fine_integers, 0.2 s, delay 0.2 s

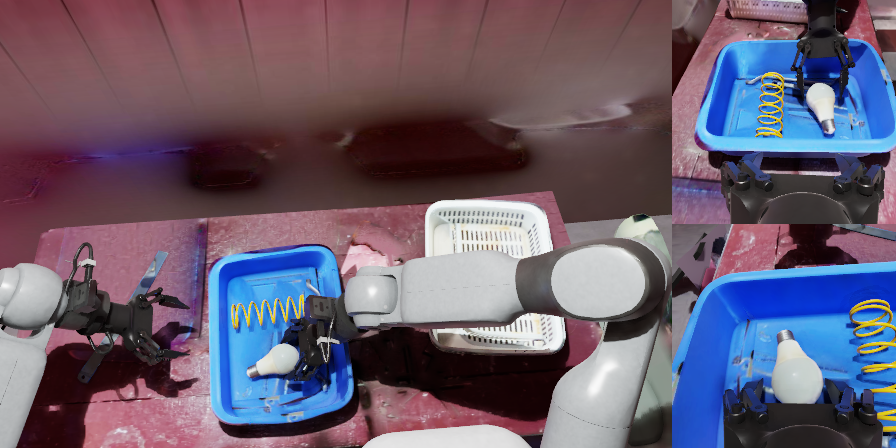R 336 139 39, -9 56 -83, 100 4 -7, 74. L 379 307 138, 3 -62 -78, -100 -4 0, 89. Camera 66 37 1094, 47 -2 -88, -8 -100 -2
33614,13870,3860,-18324,-18717,-4864,7409,37918,30730,13815,18805,-17995,6580,8850

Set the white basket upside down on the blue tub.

33404,13374,4930,-18371,-18678,-4819,7508,37984,30056,13877,18804,-18004,6579,8900
